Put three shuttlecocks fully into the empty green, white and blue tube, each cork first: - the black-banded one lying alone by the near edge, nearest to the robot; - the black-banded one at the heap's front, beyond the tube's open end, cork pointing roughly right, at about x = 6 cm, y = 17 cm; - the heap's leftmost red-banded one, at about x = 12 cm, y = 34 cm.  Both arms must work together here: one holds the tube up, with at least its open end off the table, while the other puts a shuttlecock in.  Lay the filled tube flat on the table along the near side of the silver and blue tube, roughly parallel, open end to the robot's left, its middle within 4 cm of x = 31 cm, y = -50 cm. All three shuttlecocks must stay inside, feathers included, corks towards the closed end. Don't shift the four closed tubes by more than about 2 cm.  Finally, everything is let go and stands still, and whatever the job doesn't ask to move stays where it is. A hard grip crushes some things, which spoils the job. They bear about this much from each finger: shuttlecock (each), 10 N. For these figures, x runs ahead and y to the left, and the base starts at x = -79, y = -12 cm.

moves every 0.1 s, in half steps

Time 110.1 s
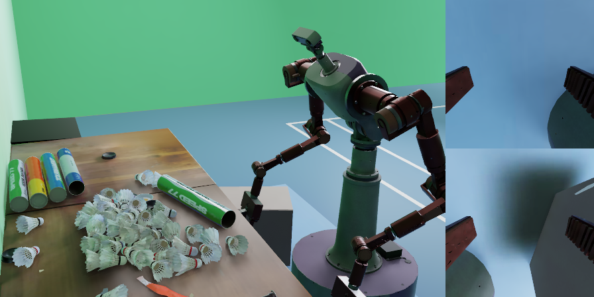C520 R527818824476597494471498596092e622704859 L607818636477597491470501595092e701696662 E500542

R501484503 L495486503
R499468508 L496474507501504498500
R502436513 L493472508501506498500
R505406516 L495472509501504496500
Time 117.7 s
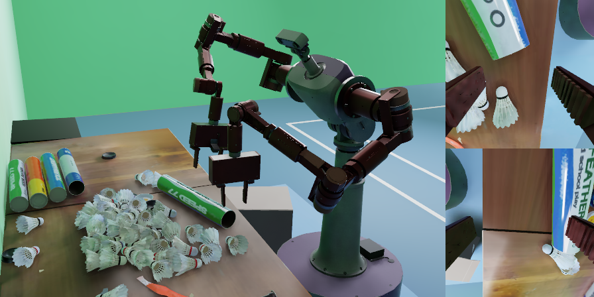C520 R484685702484598490415482450092e479578793 L509688628500600500595500532066e580652589 E500542

B520501517
B520501518
B520501517
B520501517
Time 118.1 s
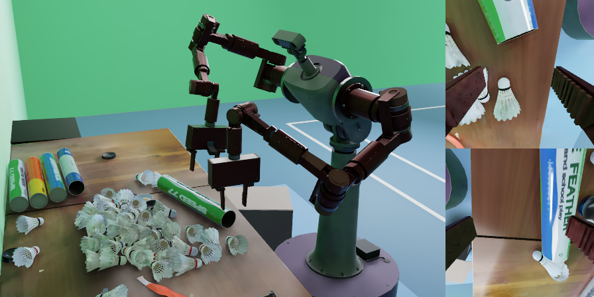C520 R481685696485598490417482448092e474578786 L509688623500600500594500535066e581652586 E500542

B520501517
B520501517
B520501518
B520501518
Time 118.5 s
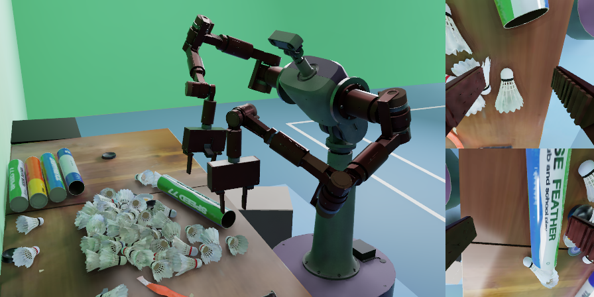C520 R478685688485598489419482444092e468578778 L508688616500600500592500538066e582652582 E500542

B520501517
B520501517
B520501517
B520501517
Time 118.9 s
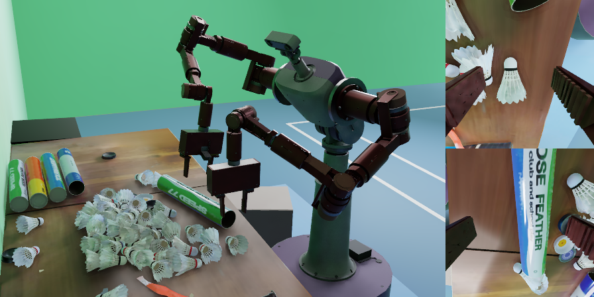C520 R476685681486598489421482442092e462578771 L508688610500600500591500541066e583652578 E500542

B521501517
B521501517
B521501517
B520501517
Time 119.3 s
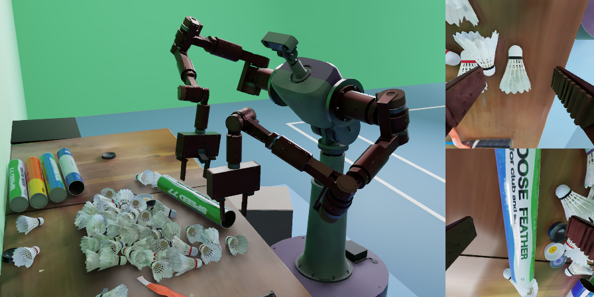C520 R474685674486598488422482440092e457578764 L508688604500600500590500544066e584652575 E500542

B520501517
B515501513
B510501508
B506501504
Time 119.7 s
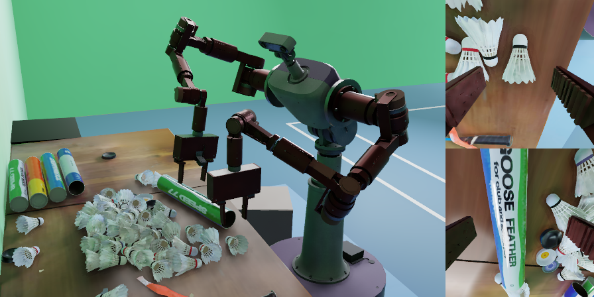C520 R472685668486598488424482437092e453578757 L509688599500600500588500547066e585652572 E500542

hold
hold
hold
hold
R503512502500498500490 L499512502499500502485
